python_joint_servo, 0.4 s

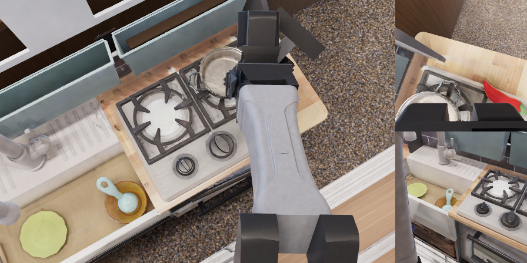R joints -31 100 66 -29 10 40, 330 -200 55, 29 -38 -88, -93 -32 -17, 4. Camera 150 -1 767, 21 -12 -97, -50 -87 0
arm.servo_j([-0.539, 1.754, 1.152, -0.499, 0.177, 0.698])
arm.gripper.move(0.004)

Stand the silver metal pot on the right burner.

arm.servo_j([-0.538, 1.775, 1.133, -0.466, 0.179, 0.684])
arm.gripper.move(0.026)
